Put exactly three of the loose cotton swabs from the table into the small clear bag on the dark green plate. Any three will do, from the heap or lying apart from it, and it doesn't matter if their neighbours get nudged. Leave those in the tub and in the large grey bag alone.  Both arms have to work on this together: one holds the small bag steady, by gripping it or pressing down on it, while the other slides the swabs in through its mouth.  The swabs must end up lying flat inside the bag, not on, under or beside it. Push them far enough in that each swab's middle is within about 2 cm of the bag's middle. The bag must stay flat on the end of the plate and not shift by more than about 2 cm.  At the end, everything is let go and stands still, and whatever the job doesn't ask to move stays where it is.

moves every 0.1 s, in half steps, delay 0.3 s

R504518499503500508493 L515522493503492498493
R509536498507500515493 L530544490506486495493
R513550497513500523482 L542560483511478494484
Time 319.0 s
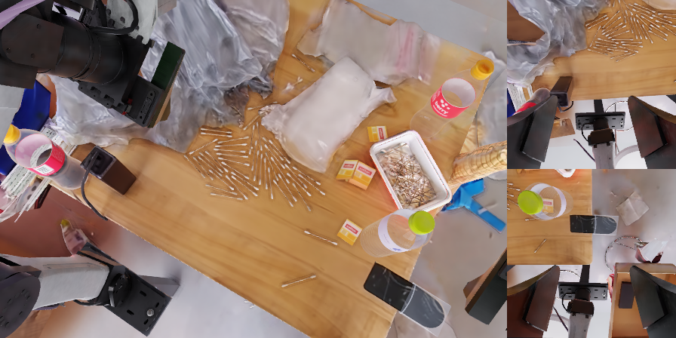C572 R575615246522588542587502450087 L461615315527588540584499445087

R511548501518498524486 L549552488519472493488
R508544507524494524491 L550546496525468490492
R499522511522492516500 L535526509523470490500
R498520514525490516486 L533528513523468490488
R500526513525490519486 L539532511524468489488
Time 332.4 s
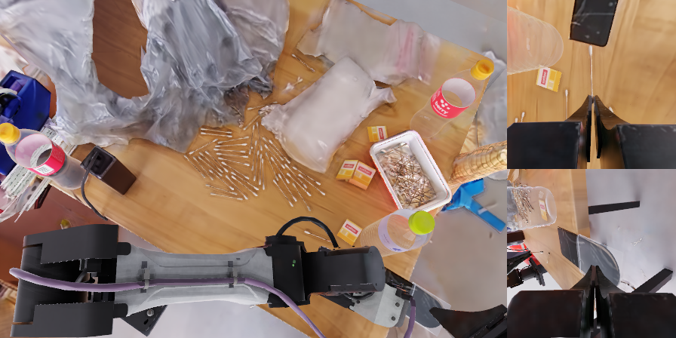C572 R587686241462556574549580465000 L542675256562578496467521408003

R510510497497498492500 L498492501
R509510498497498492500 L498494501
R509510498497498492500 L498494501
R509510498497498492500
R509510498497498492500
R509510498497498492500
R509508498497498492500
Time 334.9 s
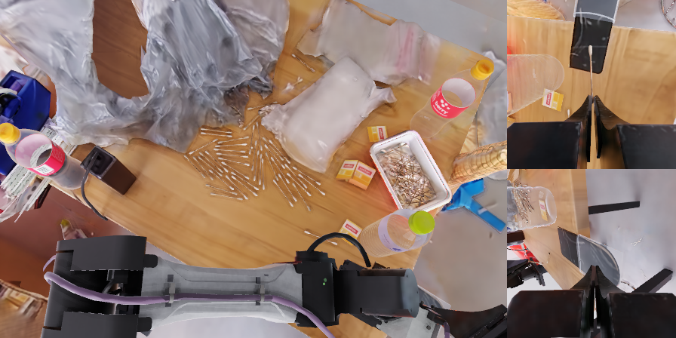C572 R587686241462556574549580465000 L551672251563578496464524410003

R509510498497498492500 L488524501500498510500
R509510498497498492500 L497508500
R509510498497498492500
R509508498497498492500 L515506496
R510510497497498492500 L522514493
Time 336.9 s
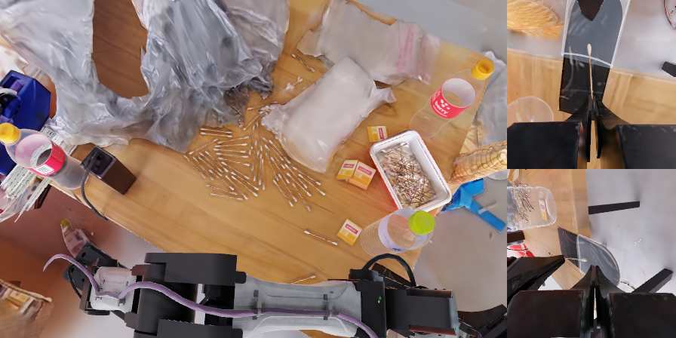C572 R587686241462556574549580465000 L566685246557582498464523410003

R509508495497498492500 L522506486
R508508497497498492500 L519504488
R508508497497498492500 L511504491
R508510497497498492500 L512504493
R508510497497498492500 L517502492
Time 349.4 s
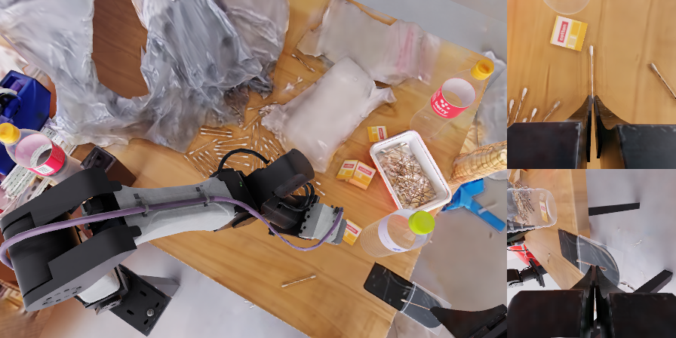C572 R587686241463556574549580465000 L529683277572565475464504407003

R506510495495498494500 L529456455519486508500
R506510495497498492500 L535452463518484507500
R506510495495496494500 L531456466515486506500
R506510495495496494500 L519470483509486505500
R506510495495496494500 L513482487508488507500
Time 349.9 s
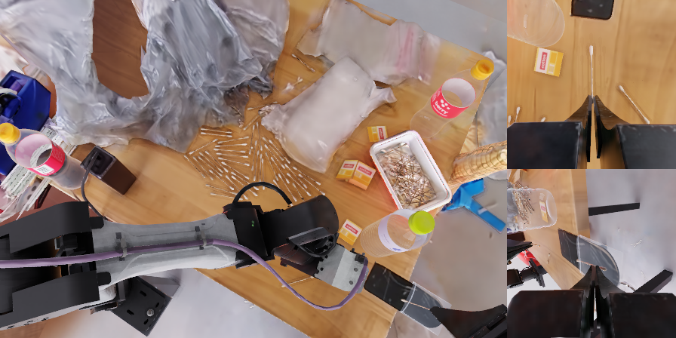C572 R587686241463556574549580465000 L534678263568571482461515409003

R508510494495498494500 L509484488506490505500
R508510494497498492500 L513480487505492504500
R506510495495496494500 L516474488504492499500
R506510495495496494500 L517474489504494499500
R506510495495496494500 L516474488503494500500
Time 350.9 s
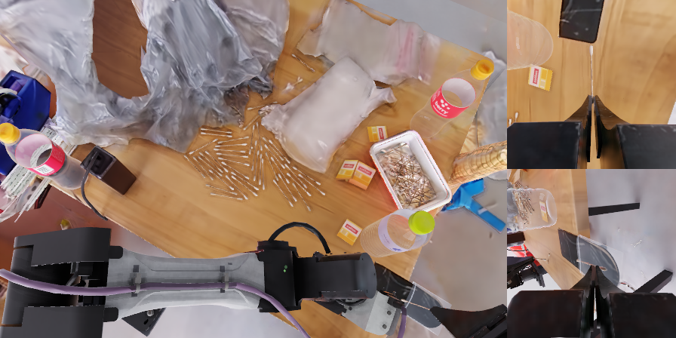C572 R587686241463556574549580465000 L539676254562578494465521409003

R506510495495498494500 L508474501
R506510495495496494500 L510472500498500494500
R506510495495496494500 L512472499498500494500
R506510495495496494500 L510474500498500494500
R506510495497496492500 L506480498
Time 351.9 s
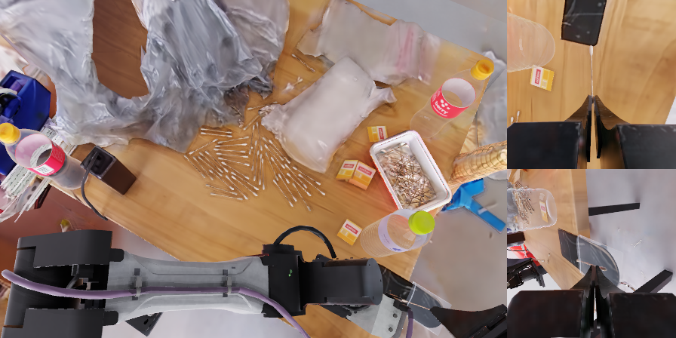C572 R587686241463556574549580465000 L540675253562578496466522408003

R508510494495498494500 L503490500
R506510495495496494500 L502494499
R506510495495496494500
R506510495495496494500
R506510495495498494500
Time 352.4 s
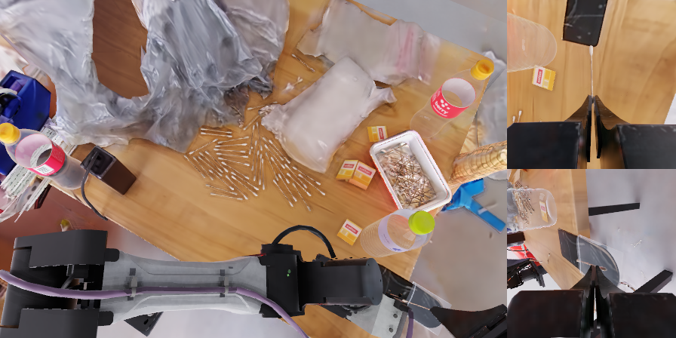C572 R587686241463556574549580465000 L540674253563578496466522408003

R506510495497496492500
R506510495495496494500 L513504500501498502500
R506510495495496494500 L523508500501498504500
R506510495495498494500 L531514501503496508500
R508510494495498494500 L528536501504494515500
R508510494495498494500 L517556499504494522500
R506510495495496494500 L512562499506494524500
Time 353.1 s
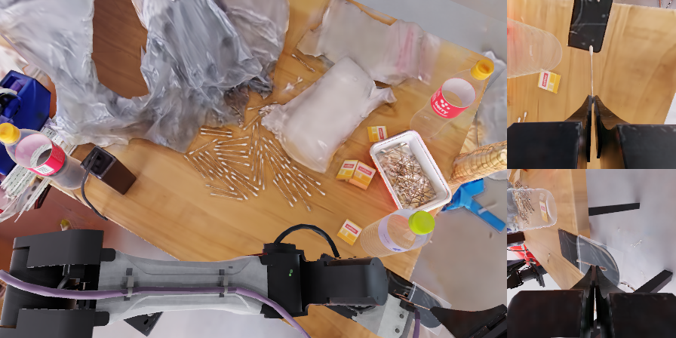C572 R587686241463556574549580465000 L543670253565576496468523408003

R506510495495496494500 L507554499506496521500
R506510495495496494500 L507550499506496518500
R508510494497498492500 L500546500505496516500
R506510495495496494500 L496546501504498515500
R506510495495496494500 L491546502503498513500
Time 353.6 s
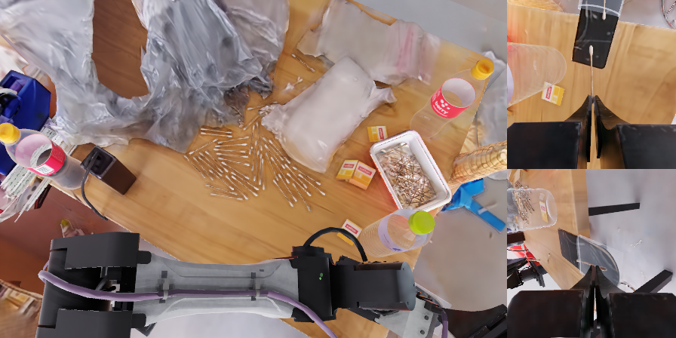C572 R587686241463556574549580465000 L550672253562578498468522408003

R506510495495496494500 L493544501503498513500
R508510494495498494500 L493544501504498512500
R506510495497498492500 L494544499504498512500
R506510495495496494500 L494544499504498512500
R506510495495496494500 L494544499504498512500
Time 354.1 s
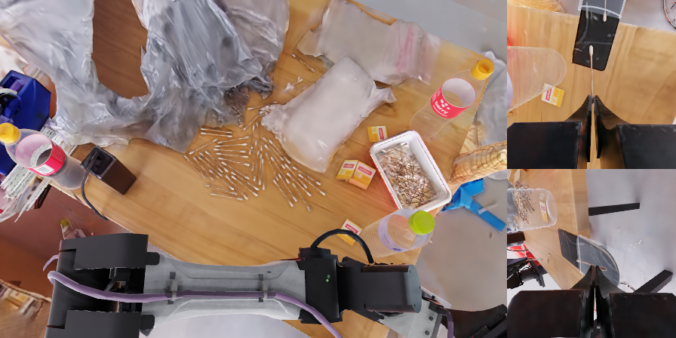C572 R587686241463556574549580465000 L550672252561579498469522408003

R506510495495496494500 L496544501503500510500
R506510495497496492500 L496542501503500510500
R506510495495496494500 L496536501503500510500
R506510495495496494500 L498522501502500506500
R506510495495496494500 L510512497
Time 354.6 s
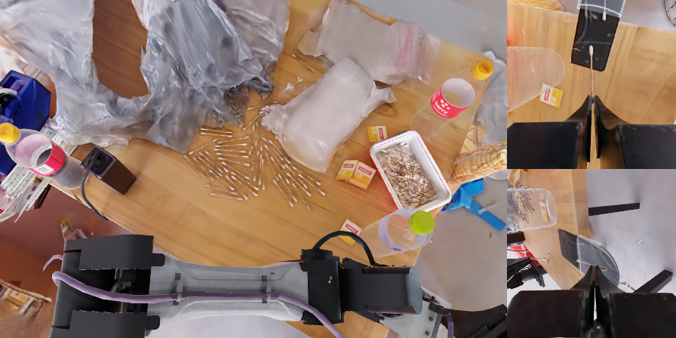C572 R587686241463556574549580465000 L550674252560580499469522408003

R508510494495498494500 L521512494
R508510494495498494500 L528516491
R506510495495496494500 L528522491500500503500
R506510495495496494500 L531522491
R506510495495496494500 L529520492
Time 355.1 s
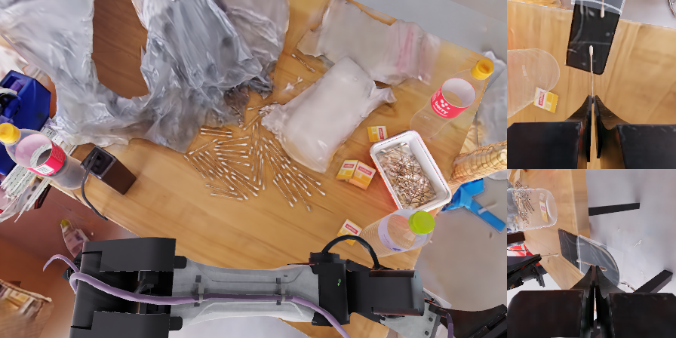C572 R587686241463556574549580465000 L552679252557582500468522408003

R508510494495498494500 L527520492500498503500
R506510495495498494500 L525522490
R506510495495496494500 L525522490
R506510495495496494500 L523524490
R506508495495496494500 L523524490
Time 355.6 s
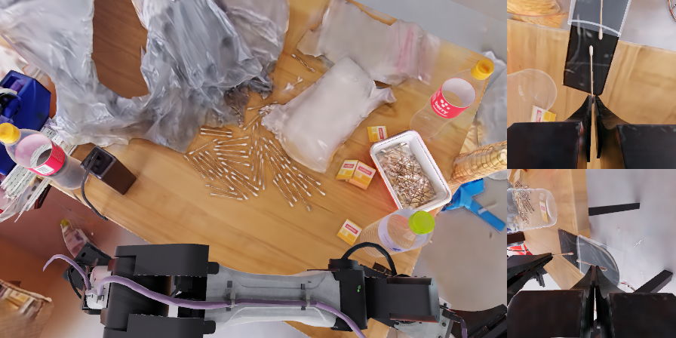C572 R587686241463556574549580465000 L559683250556583500468522408003

R506510495495498494500 L524524492499498506500
R508510494495498494500 L524520492501498507500
R508510494495498494500 L523518490501498507500
R506510495495496494500 L521516488501498507500
R506510495495496494500 L521514488
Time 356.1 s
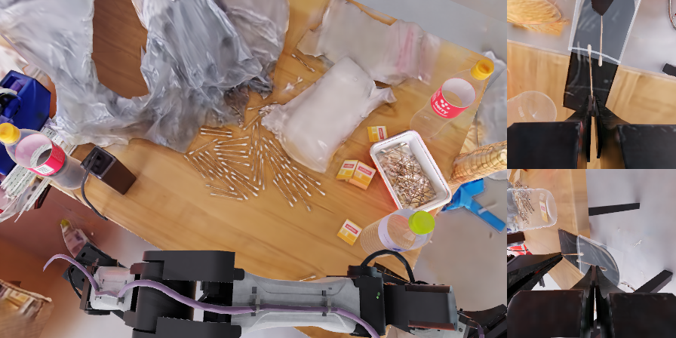C572 R587686241463556574549580465000 L566685248557582500468523408003

R506510495495496494500 L514510492
R506510495495498494500 L514508492
R506510495495496494500 L514506492
R506510495495496494500 L518504491
R508510494495498494500 L515504491
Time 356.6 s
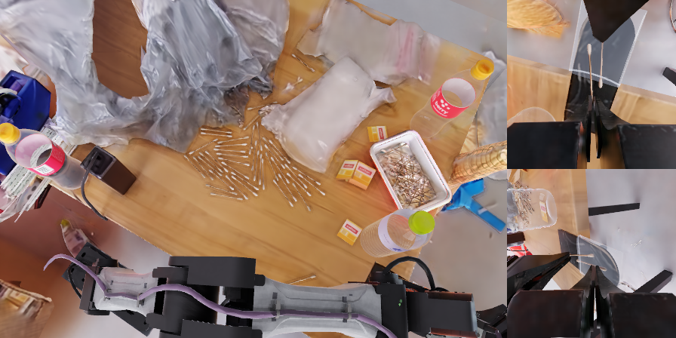C572 R587686241463556574550580465000 L571686246555583502469523408003

R506510495495498494500 L511502491
R506510495495496494500 L512502493
R506510495495496494500 L518502491
R506510495495498494500 L524502489
R506510495495498494500 L517500489
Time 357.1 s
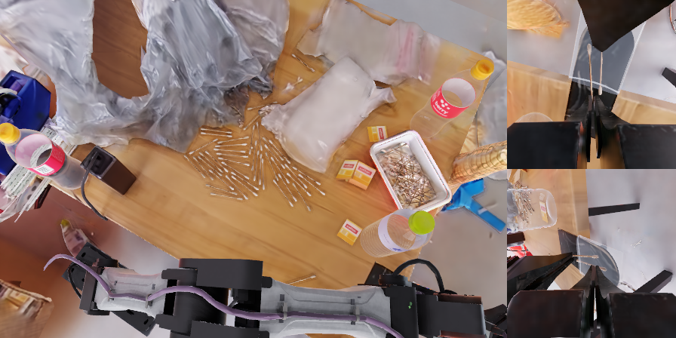C572 R587686241463556574550580465000 L573686246554584502469522408003

R505510494495496494500 L508500494
R505510494495496494500 L502500496
R505510494495496494500
R505510494495496494500
R505510494495496494500
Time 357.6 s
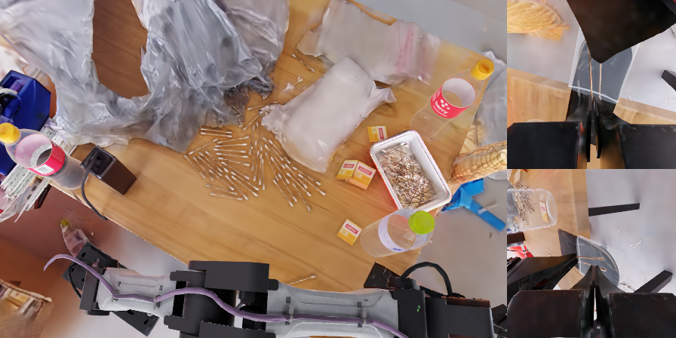C572 R588686242463556574550580465000 L576687245554584502469522408003

R505510494495496494500
R505510494495496494500
R505510494495496494500
R505510494495496494500
R505510494495496494500 L505500496
R505510494495496494500 L505502496
R505510494495496494500 L506502495
R505510494495496494500 L509502495
R505510494495496494500 L506502495
R505510494495496494500 L506502495
R505510494495496494500 L506502495
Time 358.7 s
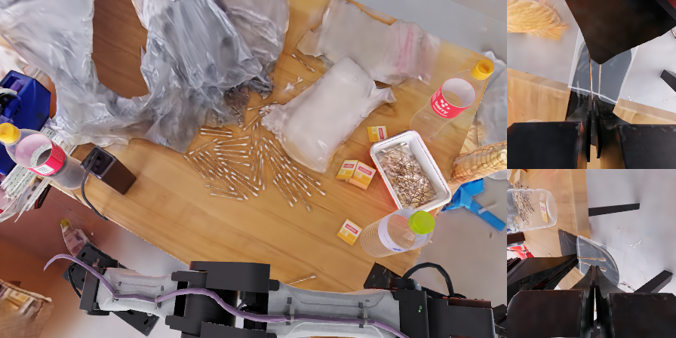C572 R588686242463555574550580465000 L576687244554584502469522408003

R505510494495496494500 L506502495
R505510494495496494500 L506502495
R505510494495496494500 L506502495
R504510495495496494500 L506502498
R504510495495496494500 L506500498
R505510494495496494500 L506500498
R505510494495496494500 L504500499
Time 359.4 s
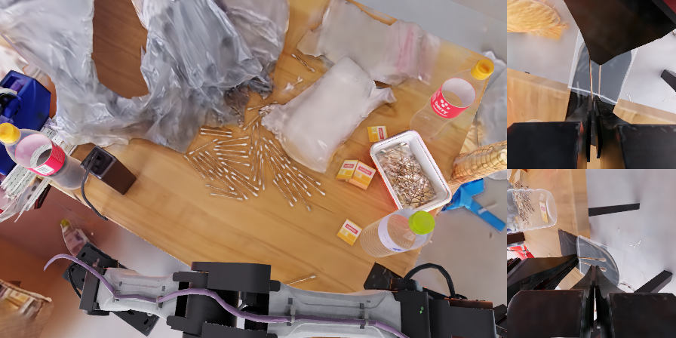C572 R588686242463555574550580465000 L576687244553584502469522408003

R505510494495496494500 L504500499
R505510494495496494500 L504500499
R505510494495496494500 L504500499
R505510494495496494500 L504500499
R505510494495496494500 L504500499
R505510494495496494500 L504500499
R505510494495496494500 L504500499
R504510495495496494500 L504500499
R504510495495496494500 L504500499
R505510494495496494500 L504500499500502497514
R505510494495496494500 L504500499499502498507
R505510494495496494500 L503502498
R505510494495496494500 L501502492
R505510494495496494500 L501504492
R505510494495496494500 L499504493
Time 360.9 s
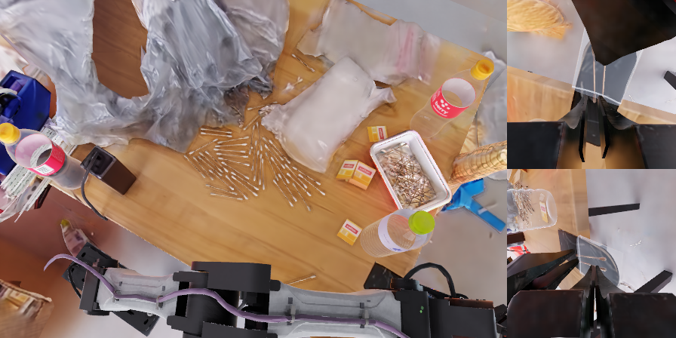C572 R588686242463555574550580465000 L577686245554584504470524408011

R505510494495496494500 L499504493
R505510494495496494500 L498494494496502498500
R505510494495496494500 L498484494
R504510495495496494500 L497476492496502495500
R504510495495496494500 L497466492497502492500
R505510494495496494500 L495456494495504491500
R505510494495496494500 L495446494496502488500
R505510494495496494500 L475428497495502486500
R505510494495496494500 L456410499495500484500
R505510494495496494500 L427408501496496488500
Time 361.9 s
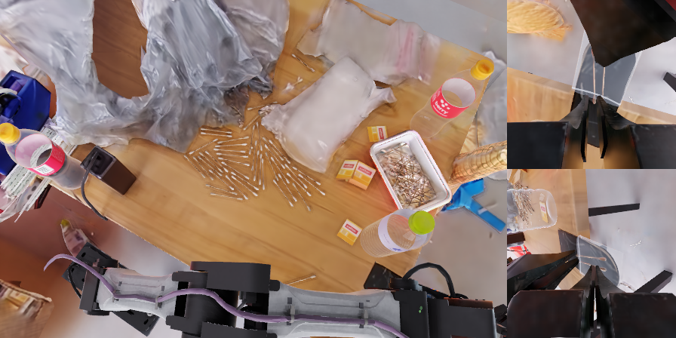C572 R588686242463555574550580465000 L577686245555583504470524408010

R505510494495496494500 L412412507495492491500
R505510494495496494500 L401428513495488494500
R505510494495496494500 L424450516496490498500
R505510494495496494500 L421462518496484498507
R504510495495496494500 L412468520495480496507
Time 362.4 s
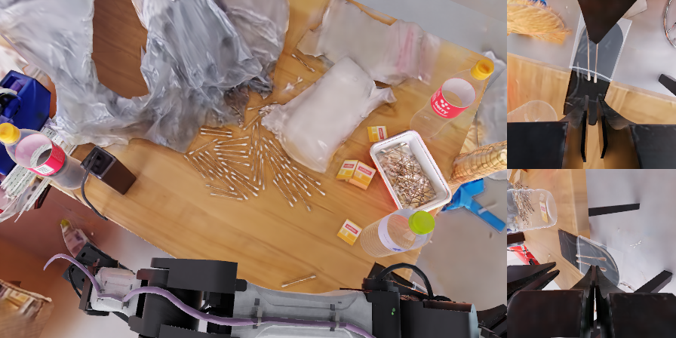C572 R588686242463555574550580465000 L569679244561579501472523407010

R505510494495496494500 L389472523492476499505
R505510494495496494500 L391464526487468490500
R505510494495496494500 L398462528484460482500
R504510495495496494500 L398472531484454479500
R505510494495496494500 L403478535483452478500
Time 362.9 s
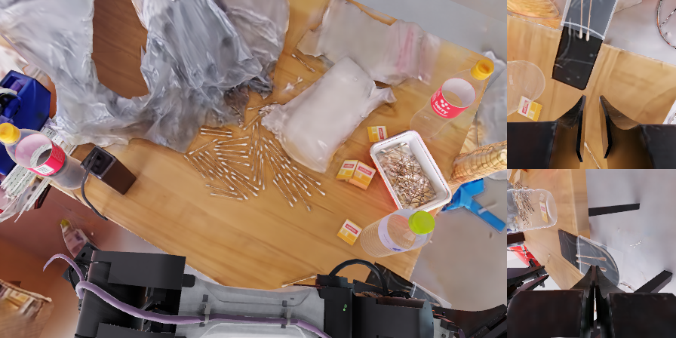C572 R588686242463555574550580465000 L554677244562578501479518404016

R505510494495496494500 L404480533483450475500
R505510494495496494500 L404482533485448474500
R505510494495496494500 L409492533489456476500
R505510494495496494500 L418500531493462481500
R505510494495496494500 L428506531496470485500
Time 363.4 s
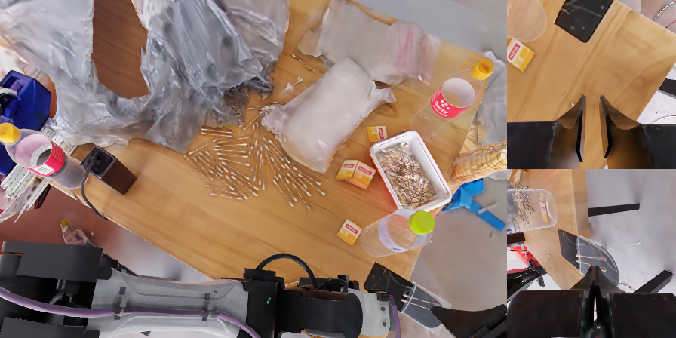C572 R588686242463555574550580465000 L535677247570571508503507400016

R504510495495496494500 L439506529499474488500
R504510495495496494500 L452500527499480493500
R505510494495496494500 L458502525501484494500
R505510494495496494500 L460504523503486498500
R505510494495496494500 L456510524504488499500
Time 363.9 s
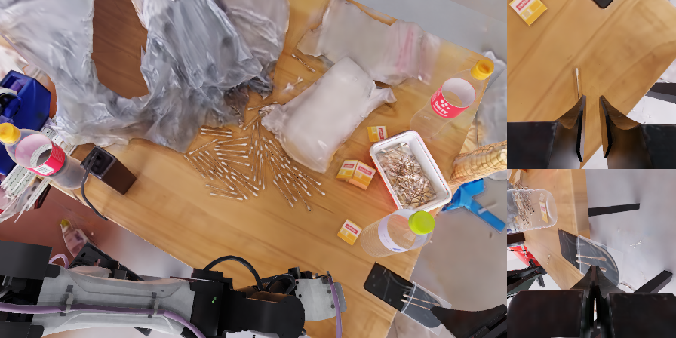C572 R588686242463555574550580465000 L523679248575565515519500402016

R505510494495496494500 L457508523504490502500
R505510494495496494500 L460508523504490502500
R505510494495496494500 L462506522504492502500
R505510494495496494500 L459510522504492502500
R505510494495496494500 L462508522505492504500
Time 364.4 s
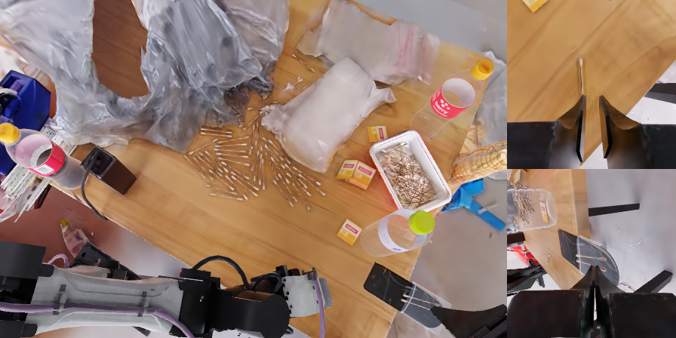C572 R588686242463555574550580465000 L520681249576563516522498403016

R504510495495496494500 L466504521505492504500
R504510495495496494500 L472500522505492504500
R505510494495496494500 L472500522505492504500
R505510494495496494500 L470500520505492504500
R505510494495496494500 L470502520505492504500
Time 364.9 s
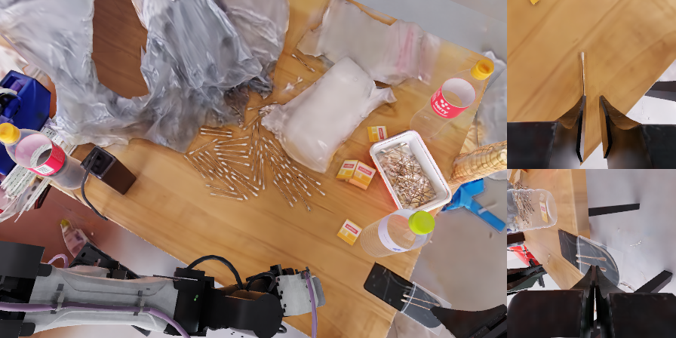C572 R588686242463555574550580465000 L518683249576562516522498403016

R505510494495496494500 L475502520505492504500
R505510494495496494500 L479508516505494506500
R505510494495496494500 L482512509503496508500
R505510494495496494500 L485512504501498507500
R505510494495496494500 L490508503
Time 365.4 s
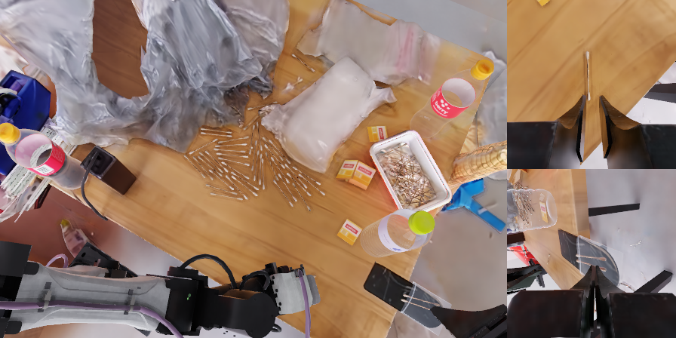C572 R588686242463555574550580465000 L516681251577560519524499403016

R505510494495496494500 L496502501
R505510494495496494500
R505510494495496494500
R505510494495496494500
R505510494495496494500 L506508498
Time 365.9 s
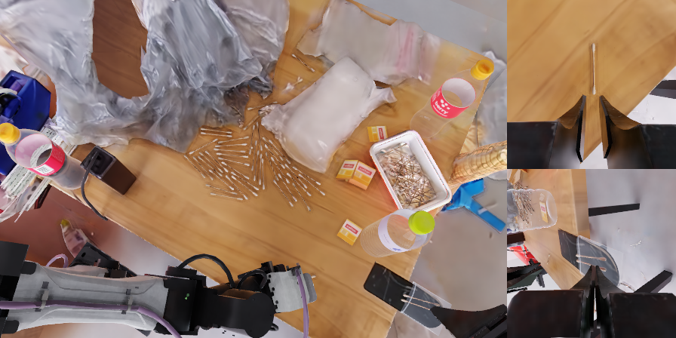C572 R588686242463555574550580465000 L514683251575563520526501403016

R504510495495496494500 L509514498500498500500
R504510495495496494500 L510520497
R505510494495496494500 L513522497
R505510494495496494500 L516518501499496496500
R505510494495496494500 L517514499501496494500
R505510494495496494500 L517512499499498493500
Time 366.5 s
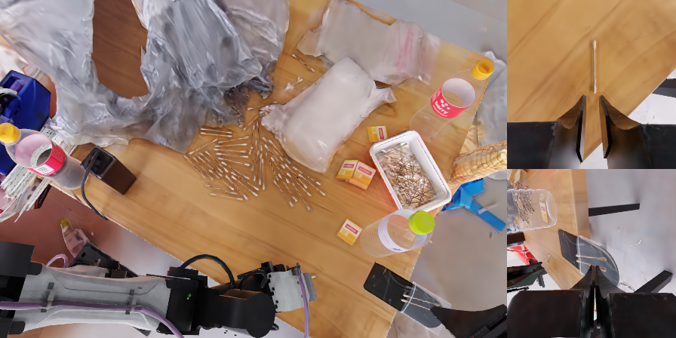C572 R588686242463555574550580465000 L514685252574564521526501404016

R505510494495496494500 L516510498501498494500
R505510494495496494500 L514506499501500494500
R504510495495496494500 L512504499
R505510494495496494500 L510504500
R505510494495496494500 L509506498
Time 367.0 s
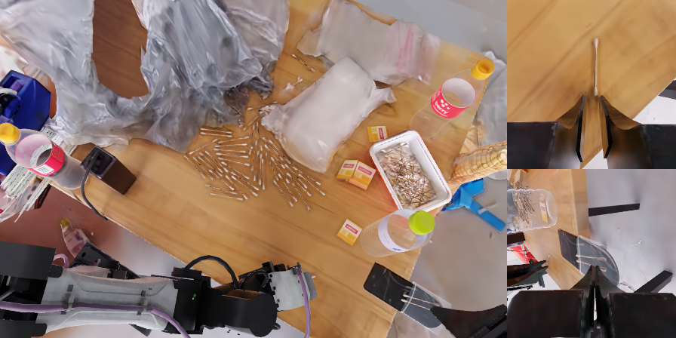C572 R588686242463555574550580465000 L514687252573564522528501404016

R505510494495496494500 L510504497
R504510495495496494500 L506504498
R505510494495496494500 L503504500
R505510494495496494500 L500506500
R505510494495496494500 L500506500
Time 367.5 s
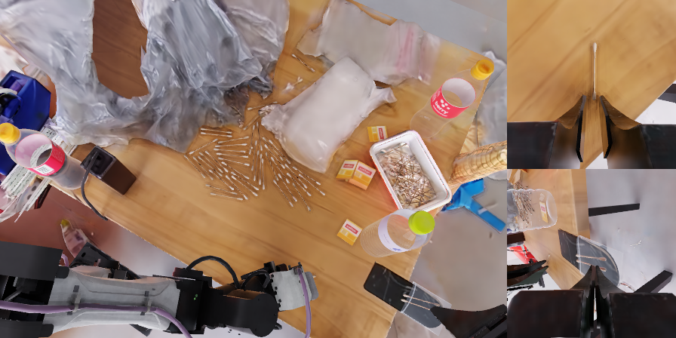C572 R588686242463555574550580465000 L516687252575563522528500404016

R504510495495496494500 L497504500
R505510494495496494500 L497506500
R505510494495496494500 L496506501
R505510494495496494500 L494504499
R505510494495496494500 L494506499
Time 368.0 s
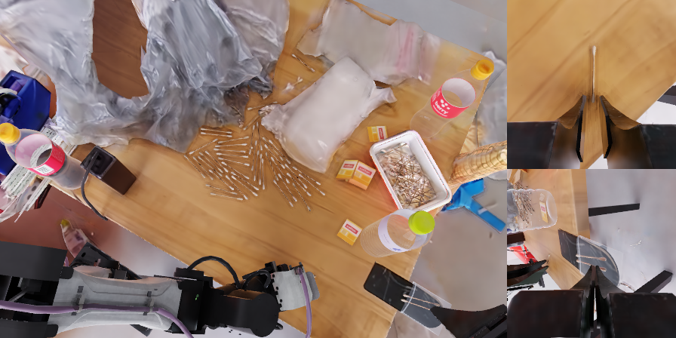C572 R588686242463555574550580465000 L516687252575562522528500404016

R505510494495496494500 L494504499
R505510494495496494500 L494504499
R505510494495496494500 L494504499
R505510494495496494500 L494504499
R504510495495496494500 L494504499
R504510495495496494500 L496504501
R505510494495496494500 L496504501
R505510494495496494500 L496504501
R505510494495496494500 L496504501
R505510494495496494500 L496504501
R505510494495496494500 L496504501
R505510494495496494500 L496504501500500503495
R505510494495496494500 L496504501500500503495
R505510494495496494500 L496504501500500503494
R505510494495496494500 L498502501500500500495
R504510495495496494500 L497502502501500502495
R504510495495496494500 L497502502501498502495
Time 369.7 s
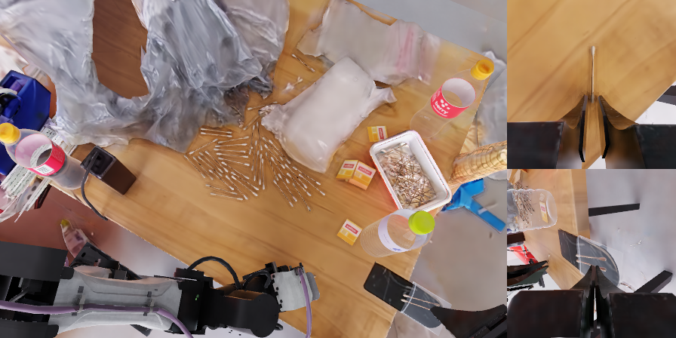C572 R588686242463555574550580465000 L516687251576562522528500404012

R505510494495496494500 L497504502501498502495
R505510494495496494500 L498502504
R505510494495496494500 L498502504
R505510494495496494500 L498502504
R505510494495496494500 L498482504499498493507
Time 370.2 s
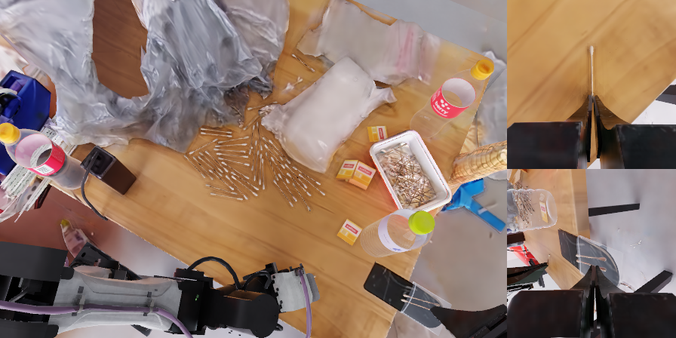C572 R588686242463555574550580465000 L517687251576562521527500404003

R505510494495496494500 L498460504497498487500
R505510494495496494500 L500438503497498480500
R505510494495496494500 L509416498495500471500
R505510494495496494500 L539404495498512471500
R504510495495496494500 L559404495500522477500
R505510494495496494500 L575424492504534492500
R505510494495496494500 L593428486505542496500
R505510494495496494500 L597442478510548503500
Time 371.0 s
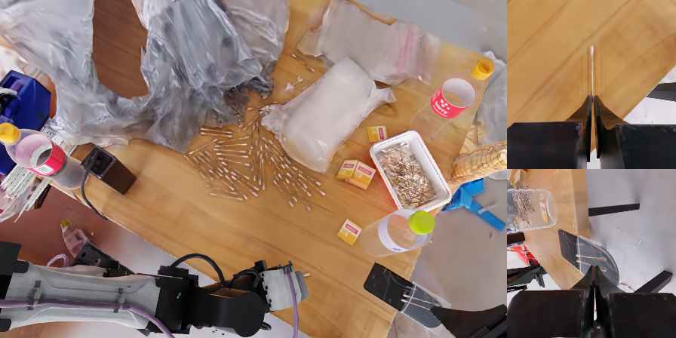C572 R588686242463555574550580465000 L513682252577560521526500404003

R504510495495496494500 L588456477512550506500
R505510494495496494500 L584458478513550507500
R505510494495496494500 L582456482514546505500
R505510494495496494500 L571456483509538498500
R505510494495496494500 L562458485509532495500
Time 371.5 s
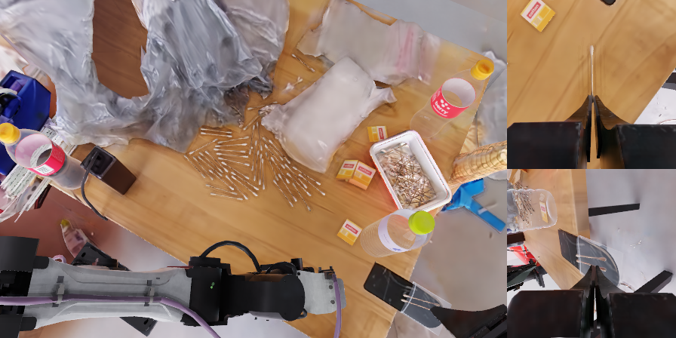C572 R588686242463555574550580465000 L523678253573568510506509401003

R505510494495496494500 L559462488508528494500
R505510494495496494500 L563460489507526492500
R504510495495496494500 L563456487504524489500
R504510495495496494500 L557456489502520486500
R505510494495496494500 L557456489502518486500
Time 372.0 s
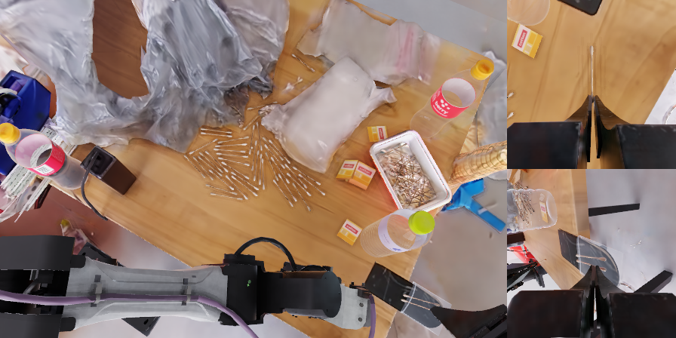C572 R588686242463555574550580465000 L530678252565576503486517403003

R505510494495496494500 L557456489502518486500
R505510494495496494500 L563456489502518486500
R505510494495496494500 L559456488501516484500
R505510494495496494500 L553456487498512484500
R505510494495496494500 L546458487494508482500
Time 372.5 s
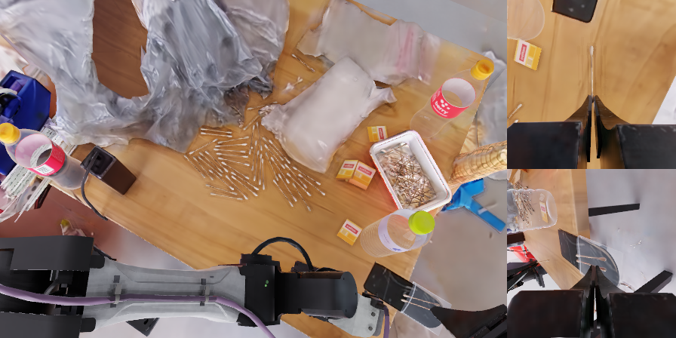C572 R588686242463555574550580465000 L533679252562579502476521405003

R505510494495496494500 L547456486494508482500
R505510494495496494500 L547456486494506479500
R505510494495496494500 L549456488494506479500
R505510494495496494500 L544462489494504482500
R504510495495496494500 L535470493495504484500
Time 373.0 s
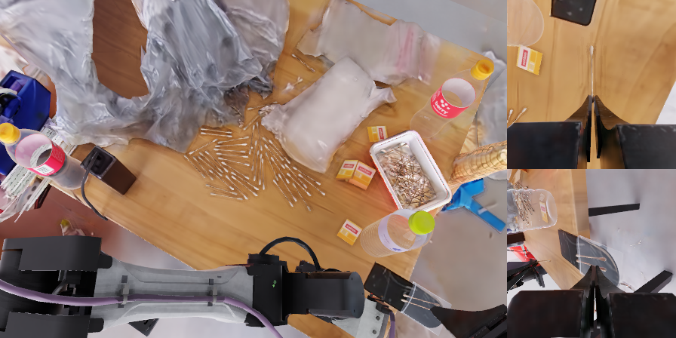C572 R588686242463555574550580465000 L534678252560580501472522407003

R504510495495496494500 L525480496497502487500
R505510494495496494500 L514490499498500491500
R505510494495496494500 L507496502
R505510494495496494500
R505510494495496494500 L498502504
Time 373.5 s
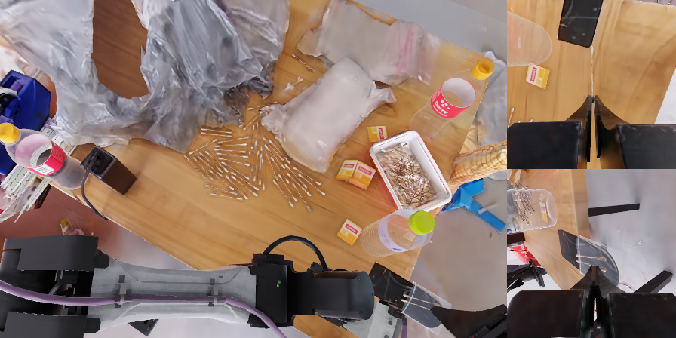C572 R588686242463555574550580465000 L539674250566575497471522407003

R505510494495496494500 L495504504
R505510494495496494500 L494504502
R504510495495496494500 L494504499
R505510494495496494500 L494504499
R505510494495496494500 L494504499
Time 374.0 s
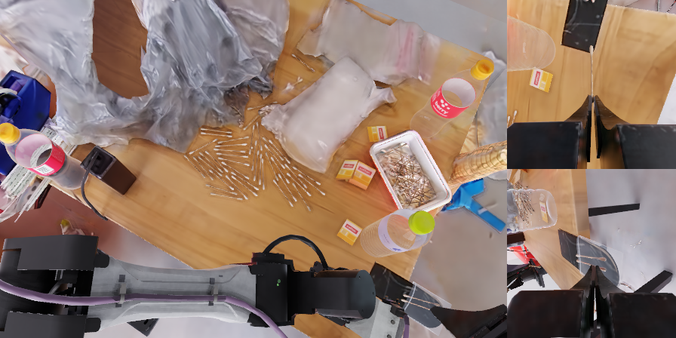C572 R588686242463555574550580465000 L540673250568573497472522407003

R505510494495496494500 L494504499
R504510495495496494500 L494504499
R504510495495496494500 L494504499
R505510494495496494500 L494504499
R505510494495496494500 L496504501
R505510494495496494500
R505510494495496494500
R505510494495496494500
R505510494495496494500 L506504498501500504500
R505510494495496494500 L515510493502500506500
R505510494495496494500 L522514493502500509500
R505510494495496494500 L529514492503498510500
R505510494495496494500 L530508490503498510500
R505510494495496494500 L527506489503498510500
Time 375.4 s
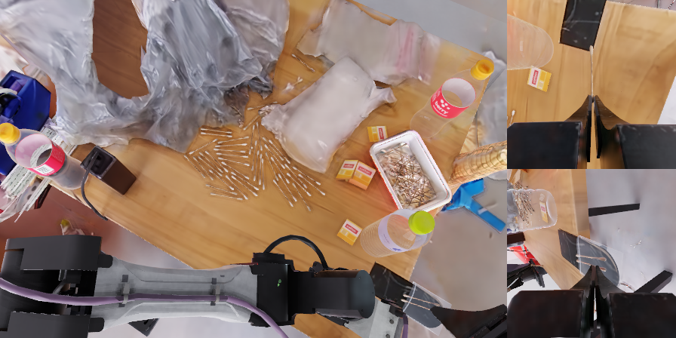C572 R588686242463555574550580465000 L540674250567575497471522407003

R505510494495496494500 L521508491503498510500
R504510495495496494500 L518510494503498510500
R505510494495496494500 L512510496505498509500
R505510494495496494500 L508506497503498508500
R505510494495496494500 L505502496502498506500
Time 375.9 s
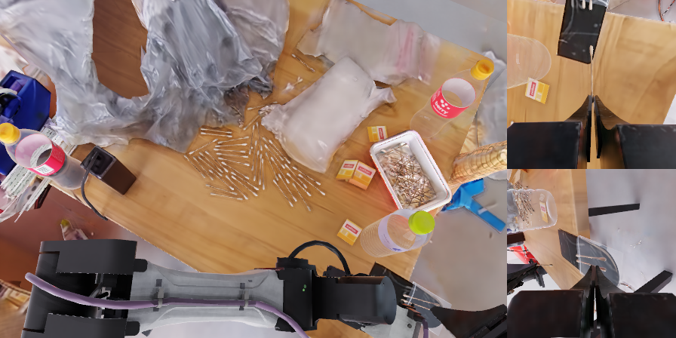C572 R588686242463555574550580465000 L546676249564577498471521407003

R504510495495496494500 L506500498
R505510494495496494500 L508500497
R505510494495496494500 L508502497
R505510494495496494500 L505504496
R505510494495496494500
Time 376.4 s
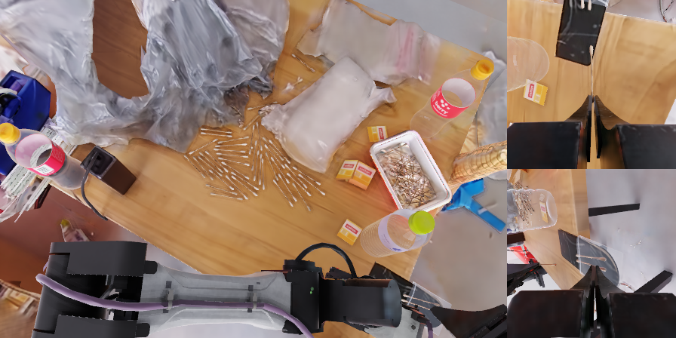C572 R588686242463555574550580465000 L547677249562578498471521407003

R505510494495496494500
R505510494495496494500 L503500500
R504510495495496494500 L504500499
R505510494495496494500 L504502499
R505510494495496494500 L510508497
